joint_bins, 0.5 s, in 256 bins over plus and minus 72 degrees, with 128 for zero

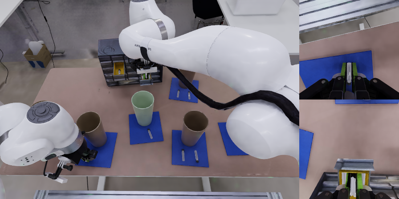R joints 47 36 -12 -72 7 107 -150, 578 34 122, -1 0 -100, -10 100 0, 12. L joints -58 -46 38 -175 36 130 140, 232 270 17, 0 0 -100, 24 97 0, 8. Camera -2 1 717, 60 2 -80, 0 -100 -2

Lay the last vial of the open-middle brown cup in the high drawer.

125 126 133 135 125 120 130 39 131 105 121 136 120 97 135 0
